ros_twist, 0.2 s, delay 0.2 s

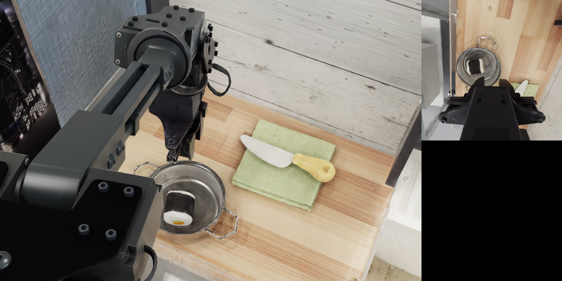R 307 81 101, -1 1 -100, 98 18 -1, 25. Camera -5 -104 606, 52 26 -81, 45 -89 0

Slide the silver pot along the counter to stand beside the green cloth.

twist: {linear: {x: 0.001, y: 0.001, z: 0.001}, angular: {x: 0.00, y: 0.00, z: 0.00}}
gripper: {position: 0.025}
